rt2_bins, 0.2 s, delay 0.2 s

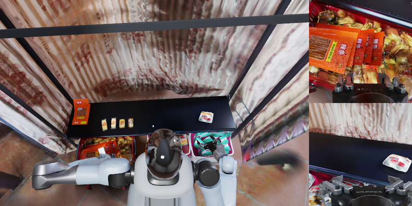R 298 -311 184, 77 26 -58, 31 -95 -2, 103. L 206 408 8, 33 13 -94, 38 -93 1, 55. Camera -150 21 1424, 52 2 -86, 0 -100 -2

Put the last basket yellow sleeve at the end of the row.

0 128 128 128 128 128 128 0 124 129 126 128 127 128 116
